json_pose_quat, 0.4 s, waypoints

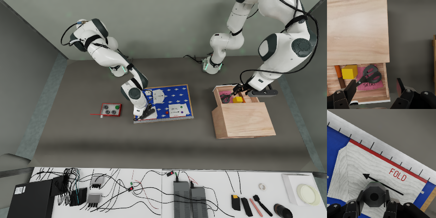R 540 -153 160, -2 -1 -100, 56 -83 0, 39. L 502 505 396, 0 0 -100, 0 -100 0, 72. Camera 833 38 1054, -33 -4 -94, 0 100 -4
{"right": {"position": [0.540, -0.153, 0.160], "rotation": [0.003, 0.957, 0.291, -0.010], "gripper": 0.039}, "left": {"position": [0.502, 0.505, 0.396], "rotation": [0.002, 1.000, -0.001, 0.002], "gripper": 0.072}}

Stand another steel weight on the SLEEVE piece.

{"right": {"position": [0.546, -0.149, 0.161], "rotation": [-0.002, 0.957, 0.291, -0.001], "gripper": 0.053}, "left": {"rotation": [0.001, 1.000, -0.001, 0.002]}}
